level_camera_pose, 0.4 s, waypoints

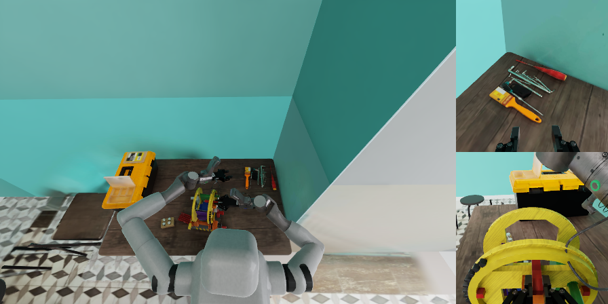R -78 965 417, -95 27 14, 15 0 99, 12. L -7 935 590, 80 44 40, 48 -9 -87, 40. Camera 1192, -1 77 64, 100 1 0
R480741354405527514515500599012 L498734398580544540548491413040

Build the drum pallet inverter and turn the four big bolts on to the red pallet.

R481741356405527515515499599000
